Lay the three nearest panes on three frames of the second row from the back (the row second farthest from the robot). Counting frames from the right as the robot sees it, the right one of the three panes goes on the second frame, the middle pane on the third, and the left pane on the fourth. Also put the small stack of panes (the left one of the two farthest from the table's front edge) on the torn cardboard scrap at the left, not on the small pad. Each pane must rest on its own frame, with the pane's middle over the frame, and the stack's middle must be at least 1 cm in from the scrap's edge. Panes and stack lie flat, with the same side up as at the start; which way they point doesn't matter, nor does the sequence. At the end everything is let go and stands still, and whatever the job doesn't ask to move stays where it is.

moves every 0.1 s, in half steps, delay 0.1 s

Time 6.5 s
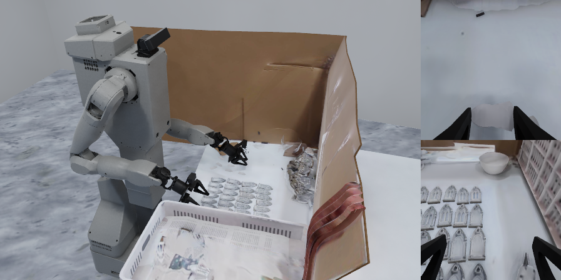C534 R493793558588536468465503406089e346782619 L549816658577563494485509401041e414791718

L466496555501484502500
L455496559499484503500
L461498544498488501500
L464498547498486501500
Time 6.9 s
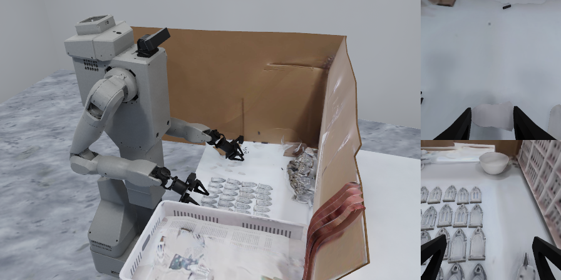C534 R493793558588536468465503406089e346782619 L544816669577563503495510401041e406790718

L461498557500484500500
L462494558500484500500
L456498560499486503500
L457500562499484503500
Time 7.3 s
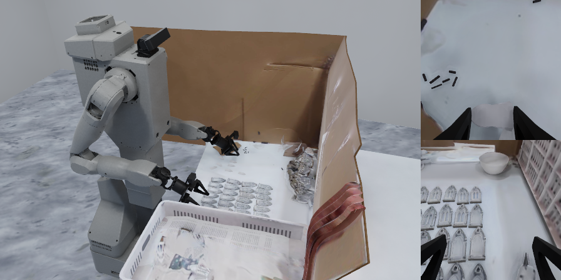C534 R493793558588536468465503406089e346782619 L537815680577563510506510401041e397787719

L463498550500486500500
L463502545498490501500
L460502555498488501500
L471502544500490500500e461486491
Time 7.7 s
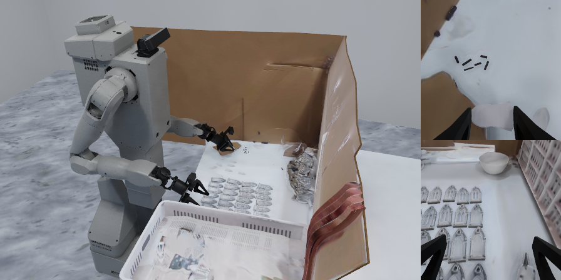C534 R493793558588536468465503406089e346782619 L530815690576563517515509402041e389784720

L472508535501494502500e465486491
L470510534498494501500
L473516537498494501500
L473528537501494502500
